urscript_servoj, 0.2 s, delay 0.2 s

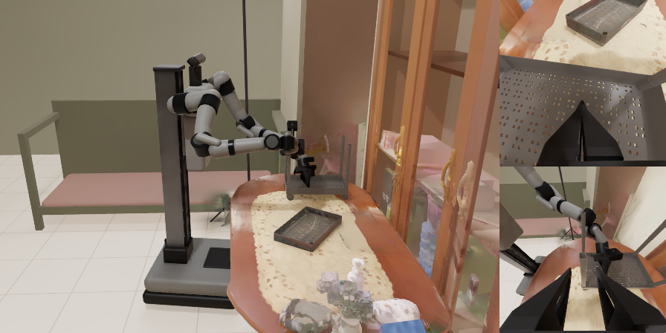R joints -10 56 7 -103 33 6 -98, 489 -229 256, -9 90 -42, 99 10 -1, 40. L joints -23 2 -36 -75 -9 29 -45, 579 -135 50, 21 -73 -65, -96 -27 -1, 0. Torso joints 510. Base. Camera 501 -2062 842, -10 93 -34, 99 10 0
servoj([-0.1768, 0.9850, 0.1228, -1.7951, 0.5831, 0.1065, -1.7156]) # right
rq_move(142) # right
servoj([-0.3952, 0.0289, -0.6358, -1.3174, -0.1523, 0.4980, -0.7774]) # left
rq_move(255) # left
set_torso([0.510])
set_base([0.000, 0.000, 0.0000])

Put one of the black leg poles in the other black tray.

servoj([-0.1860, 1.0346, 0.0135, -1.8340, 0.6240, 0.0843, -1.6031]) # right
rq_move(150) # right
servoj([-0.3907, 0.0319, -0.6391, -1.3103, -0.1510, 0.5180, -0.7768]) # left
set_base([0.000, 0.000, -0.0004])
